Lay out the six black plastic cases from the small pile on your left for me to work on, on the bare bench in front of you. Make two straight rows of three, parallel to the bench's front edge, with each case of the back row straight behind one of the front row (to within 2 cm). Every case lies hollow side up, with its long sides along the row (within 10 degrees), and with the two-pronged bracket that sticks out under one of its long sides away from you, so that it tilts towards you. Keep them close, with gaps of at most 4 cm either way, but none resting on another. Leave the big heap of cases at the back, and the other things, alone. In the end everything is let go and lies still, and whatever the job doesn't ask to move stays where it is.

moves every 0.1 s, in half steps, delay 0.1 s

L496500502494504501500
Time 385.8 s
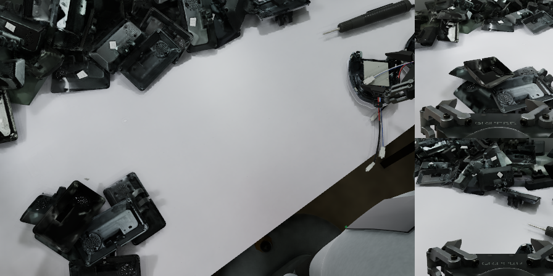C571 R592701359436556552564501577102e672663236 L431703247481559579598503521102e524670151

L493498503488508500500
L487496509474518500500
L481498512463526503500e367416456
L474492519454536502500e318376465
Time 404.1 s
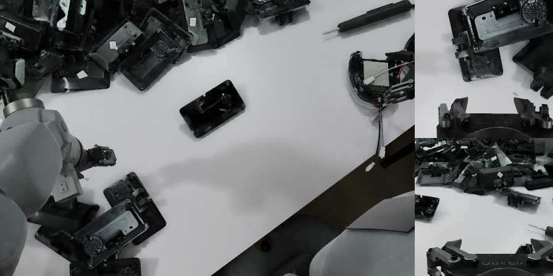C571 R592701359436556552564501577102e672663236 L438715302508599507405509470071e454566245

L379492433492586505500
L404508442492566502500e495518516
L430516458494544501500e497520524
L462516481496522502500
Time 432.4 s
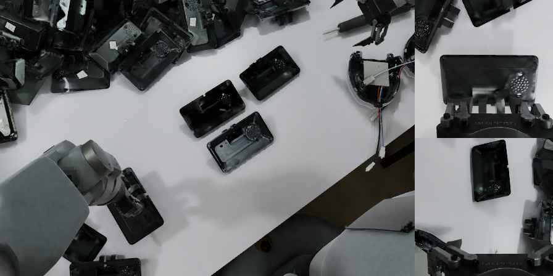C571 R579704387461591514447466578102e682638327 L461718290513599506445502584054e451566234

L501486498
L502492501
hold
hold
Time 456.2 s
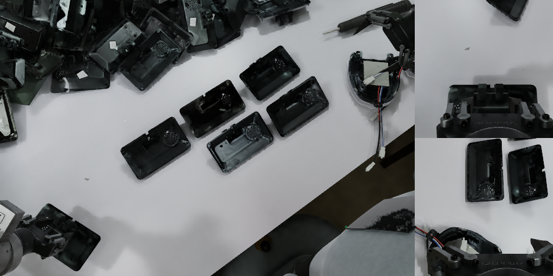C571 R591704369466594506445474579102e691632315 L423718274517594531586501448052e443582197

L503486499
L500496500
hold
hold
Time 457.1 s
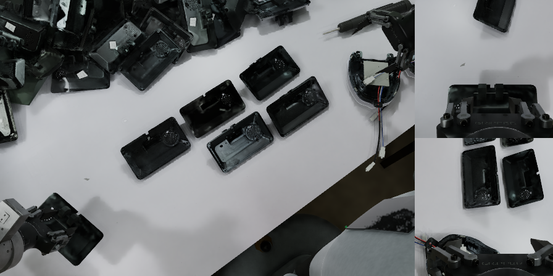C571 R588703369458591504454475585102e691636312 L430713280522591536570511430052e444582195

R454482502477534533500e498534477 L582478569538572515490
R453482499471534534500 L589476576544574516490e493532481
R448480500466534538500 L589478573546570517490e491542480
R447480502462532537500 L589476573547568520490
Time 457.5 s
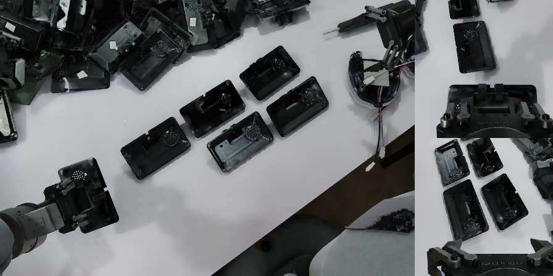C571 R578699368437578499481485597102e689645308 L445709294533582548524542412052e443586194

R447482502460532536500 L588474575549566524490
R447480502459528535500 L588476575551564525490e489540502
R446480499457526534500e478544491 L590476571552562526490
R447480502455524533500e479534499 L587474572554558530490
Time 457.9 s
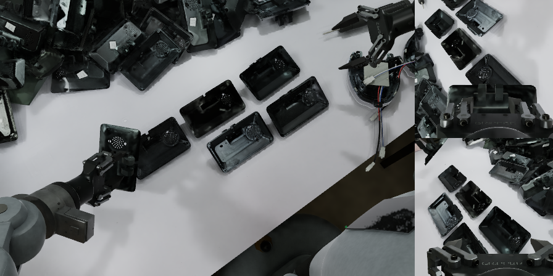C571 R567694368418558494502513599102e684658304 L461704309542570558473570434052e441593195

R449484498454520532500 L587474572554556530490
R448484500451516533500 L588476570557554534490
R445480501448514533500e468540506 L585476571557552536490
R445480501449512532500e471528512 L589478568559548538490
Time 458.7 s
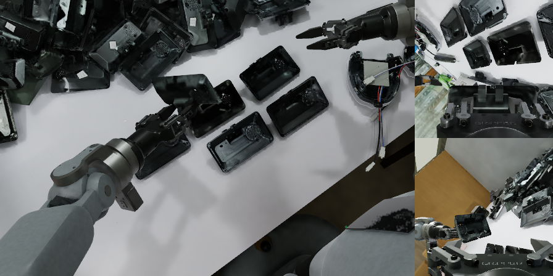C571 R546684367401506485495577563102e671673306 L495694339556541572420547536052e437600220

R448490496457496523500 L580478572565532543490e504538583
R450492497466496516500 L578480571566526545490e507548578
R449490494474494512500e476502534 L575478572568522546490
R461492494486496508500e487492535 L571480564561518541490
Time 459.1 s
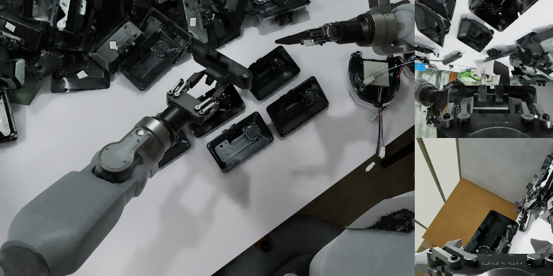C571 R537682367402490483484589543102e667674311 L509690352560527575422501562052e438606234

R473498495493498503500 L560482559553512536490e515552555
R484500495 L538490541536506525490e507552523
R489496498e507480523 L522492528522502514490
R494496498e509478523 L509494515510502506490
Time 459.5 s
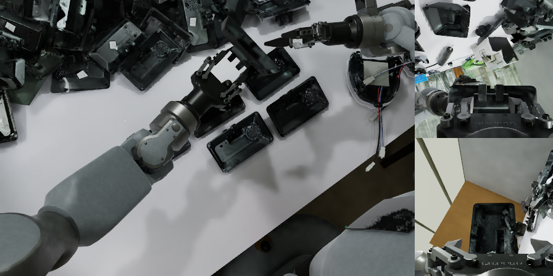C571 R532682366402487483481590538102e665673315 L520687361562515577431463562052e441614245

R498502496 L503498507
hold
hold
hold
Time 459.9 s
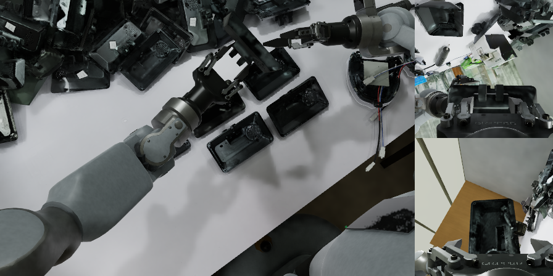C571 R532682366402487482481590538102e667671318 L520687362562514577432460562052e441614246

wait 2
R499500497
R492500495502502501500e511478516
R486500491e512472522
R474502486
R464498486501500498500
R455492488e485500519
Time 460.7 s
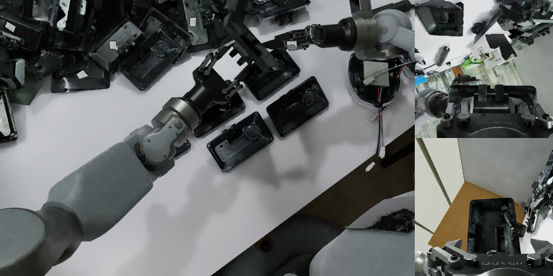C571 R527682364402488484483590540102e667668321 L521686363562514577432460562052e441614246

R455490488e484496525
R460494489
R463494491
R471494493
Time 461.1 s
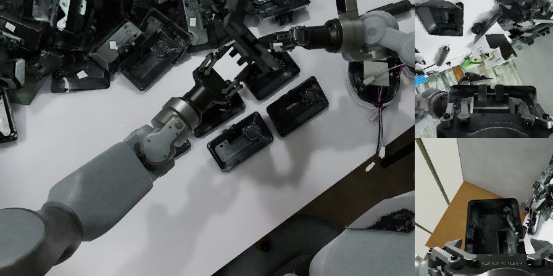C571 R520681363402488484483590540102e664668324 L521686363562514577432460562052e441614246

R482494495e494488520
R492498497499500502466e502484520
R499502497501500498466
R498500499500500500474
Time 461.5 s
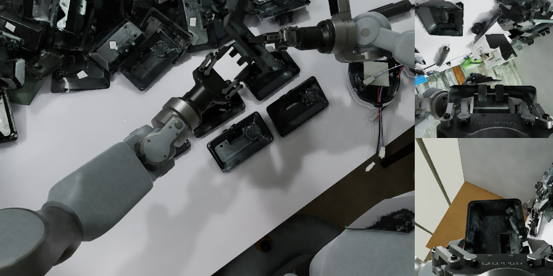C571 R516680362402487484482590540090e662668326 L521686363562514577432460562052e441614246

R500500500500500500484
R500502500500500500484
R500502500500500500484
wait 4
L500500500500500500518
L500500500500500500518
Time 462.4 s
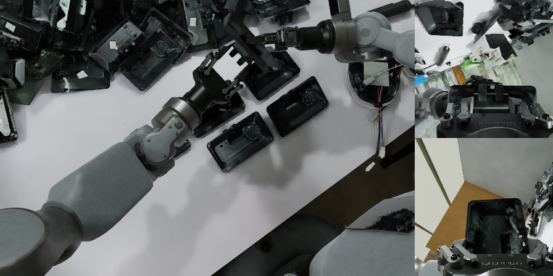C571 R516680362402487484482590540085e662668326 L521686363562514577432460562052e441614246

L500500500500500500516
L500500500500500500506
hold
hold
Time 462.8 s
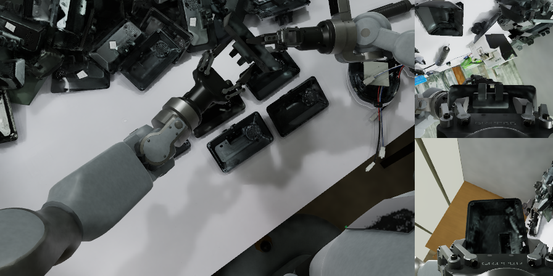C571 R517680362402488484482590540085e662668326 L521686363562514577432460562069e441614246

hold
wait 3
R504500500 L495500492500500500532
R511500502 L488498485500500500532
R515506498506500499490 L474496467500500500524
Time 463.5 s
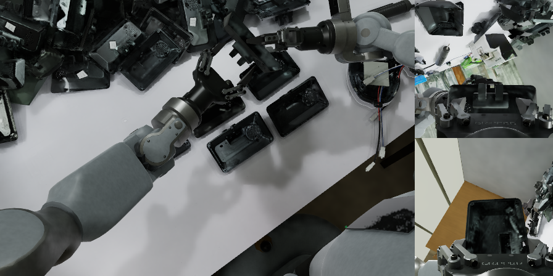C571 R517680362402487484482590540085e663667327 L520686362562514577432460562094e440614243

R516510494509500496490e518474509 L462492452500500500508e481500436
R494524468528502489490e518476509 L451492443e480496419
R472536444544500483490 L445492441499496502500
R450546411561494479490 L431498433494496506500
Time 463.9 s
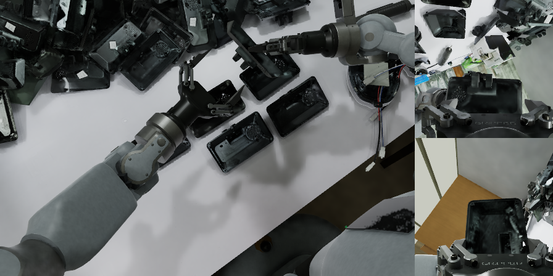C571 R516686357401498484489582556085e665664328 L510685351561515578432460561100e437612230

R440558396574492476490 L420498428490496508500
R436554388579486477490 L402500423489492510500
R432550383577480476490 L393502415488492511500e507488358
R431550385575474474490e439534518 L388504412485492512500e519500351
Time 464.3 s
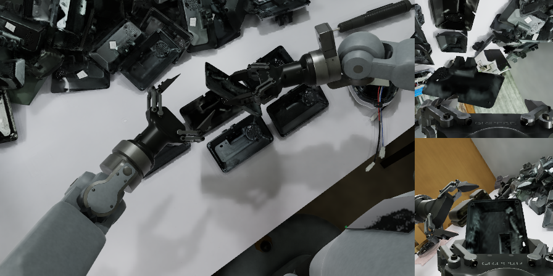C571 R506699340404524483496547588085e662665329 L495686337558524578433460562100e437608212

R430550382574468476490e419540522 L387498414488490511500
R430552387570462476490 L387494417490490512500
R430554387568458475490 L388502412487492513500
R432556395564456477490 L382502413487490513500
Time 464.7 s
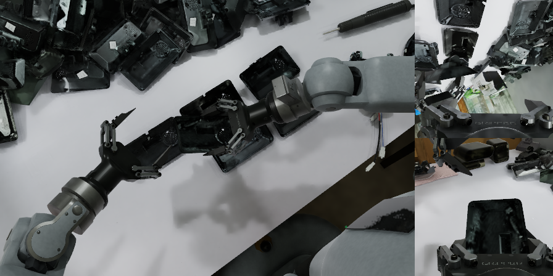C571 R493713319417552483478498598085e645671335 L473687319552536578433461563100e442609185

R438558397557454477490 L381500415487490513500
R454564426543464480490 L381500415488490511500
R466562450530474486490e385448555 L377498417490490512500
R484560485517486492490 L390502423490490512500
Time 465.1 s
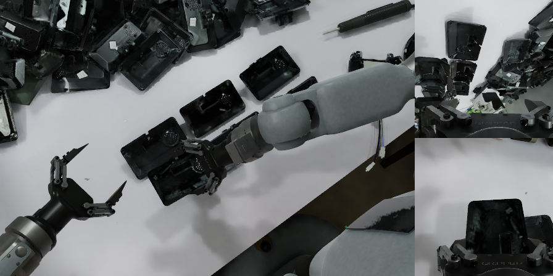C571 R482726299431570483449469580085e619669345 L448688298543549575433462563100e452615166

R493548500509494496490 L403500433491490511500
R499534509 L434498455493494507500
R500520504 L453498470497496505500
R501508503500502500518 L478498486
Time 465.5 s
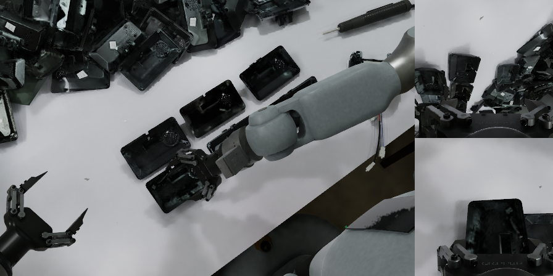C571 R481733299433572484446467577085e612666348 L435688289538555574433461563100e456618161

R501504503500502500518e496490507 L490500494
R499502502500500500515e495490508
R498500503502500501505
R500500504
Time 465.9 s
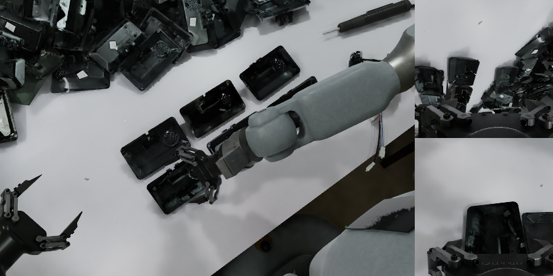C571 R481734298433572483446468578101e612665348 L433688288537555575432461563100e456618161

hold
hold
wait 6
R506492502
R512486503
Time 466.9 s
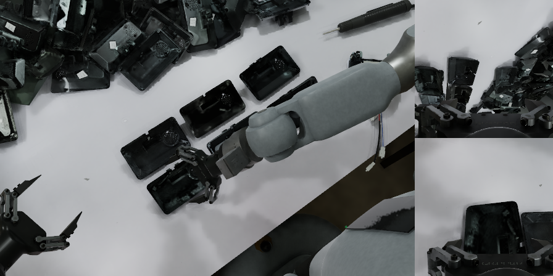C571 R481733299433572484447467578101e613665349 L433688288537555575432461562100e457619161

R529468507
R541452510e535460527
R554448520e549448531
R563452528
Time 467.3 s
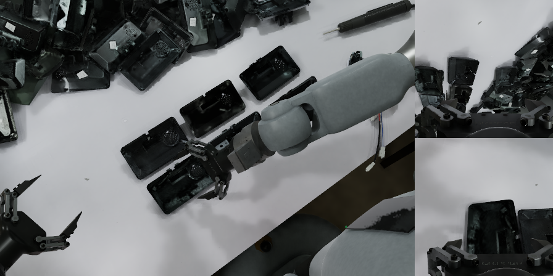C571 R487727301432572484447468578101e619661351 L433688288537555575432461562100e457619161

R583466545
R596472558
R611478580
R617478584
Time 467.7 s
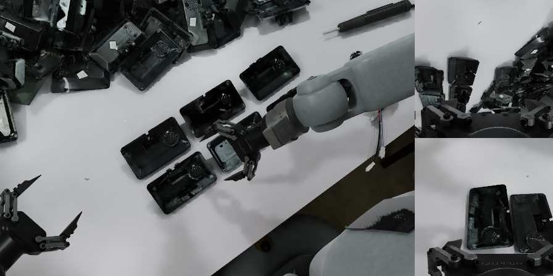C571 R507719313432572484447467578101e641647353 L433688288537555575432461562100e457619161

R621478589
R623478590
R622478592
R622478592
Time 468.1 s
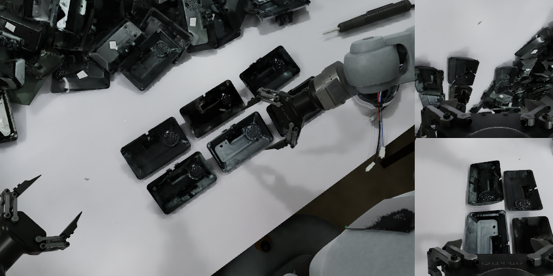C571 R531715330432572483446467578101e665631346 L433688288537555575432461562100e457619161

R623478594e594442427
R624480600e580448425
R624482600
R625482598
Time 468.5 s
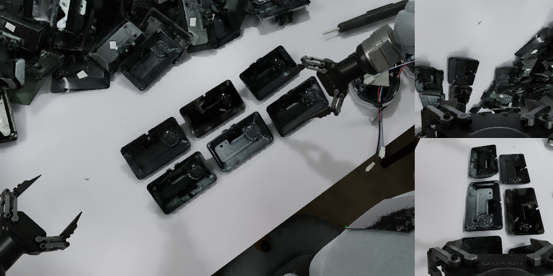C571 R552710345432571483446467577101e681621334 L433688288537555575432461562100e457619161

R625480598
R624478603
R612482592
R600484585
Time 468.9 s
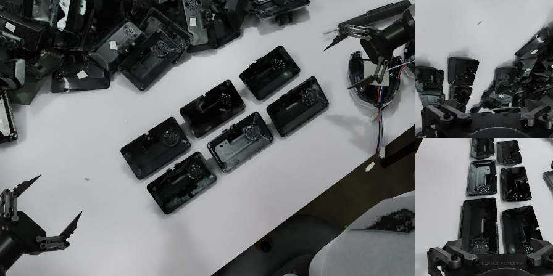C571 R578705364432572483446467578101e689612324 L433688288537555575432461562100e457619161

R570488558
R547492542
R520496517
R508498510
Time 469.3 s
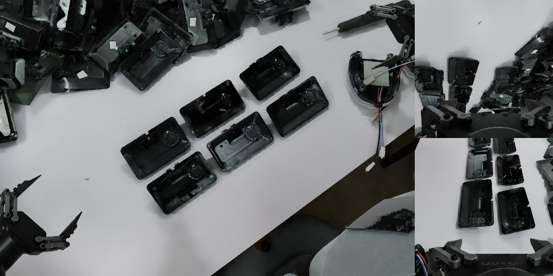C571 R588704372433572484447467578101e690611322 L433688288537555575432461562100e457619161

hold
hold
hold
hold
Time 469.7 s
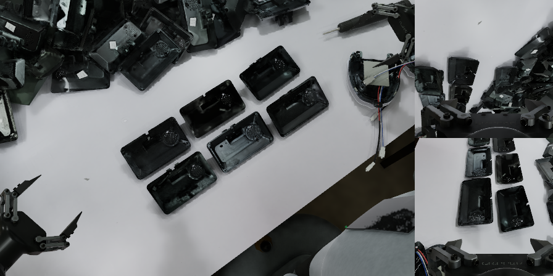C571 R588704372433572484447467578101e690611322 L433688288537555575432461562100e457619161

hold
hold
hold
hold
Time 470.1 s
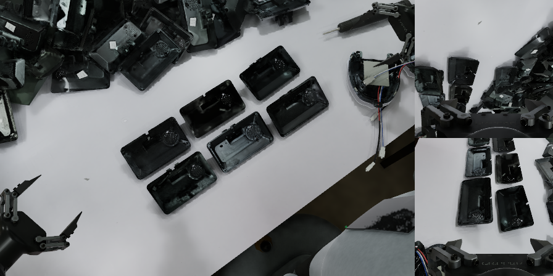C571 R589704372433572484447467578101e690611322 L433688288537555575432461562100e457619161

hold
hold
hold
hold
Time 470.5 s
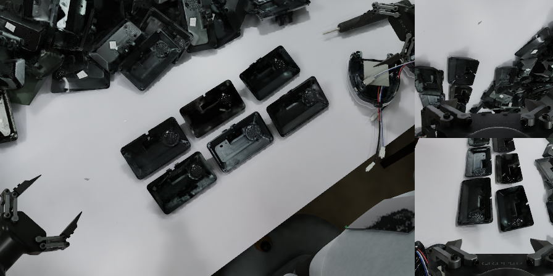C571 R588703372433572484447467578101e690611322 L433688288537555575432461562100e457619161

done
